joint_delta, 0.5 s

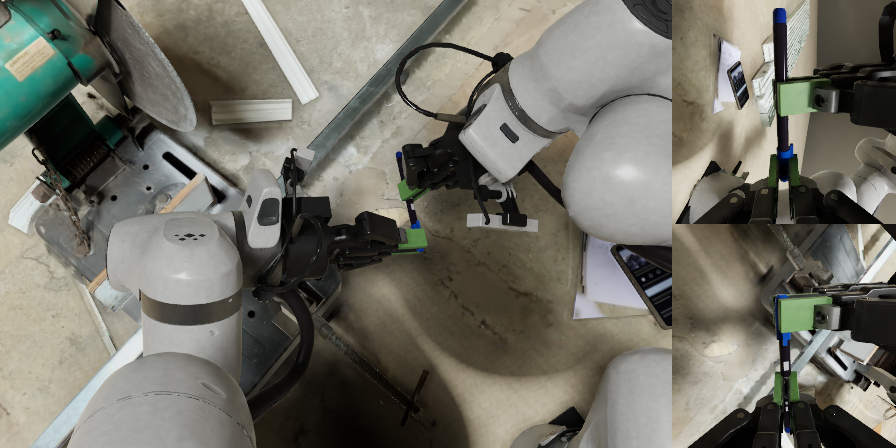R joints 52 -60 -60 -152 -28 125 -138, 403 -204 289, 19 46 -87, 33 80 49, 7. L joints -27 4 7 -135 -78 98 50, 347 -168 284, -39 -89 -25, -9 -24 97, 12. Camera 184 43 1000, 30 -19 -93, -53 -85 0

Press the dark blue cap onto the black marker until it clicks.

R462469535453509493515493 L503540502554503499489488
